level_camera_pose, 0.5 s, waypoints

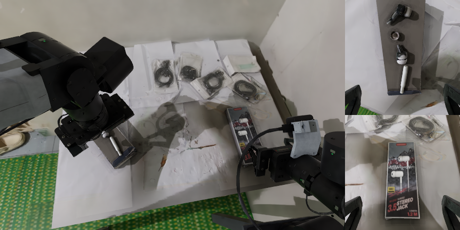R 263 421 126, -12 72 69, 99 1 16, 98. L -147 417 154, -10 99 6, 74 3 67, 98. Camera 529, 5 90 43, 100 -5 0
R566605281488572569599501516098 L463604289490599506574503567098

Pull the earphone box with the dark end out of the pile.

R566604282488571569599500516098 L463602289491599508574502567098
